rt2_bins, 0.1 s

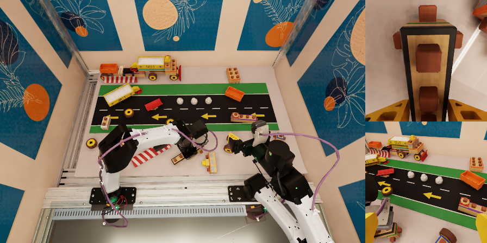R 177 -233 264, 89 35 -28, 35 -93 -6, 93. L 186 -33 44, 5 -15 -99, -88 -48 3, 31. Camera -166 -1 943, 50 -1 -87, -1 -100 0

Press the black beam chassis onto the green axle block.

0 128 128 128 129 128 127 0 128 128 128 128 128 128 255
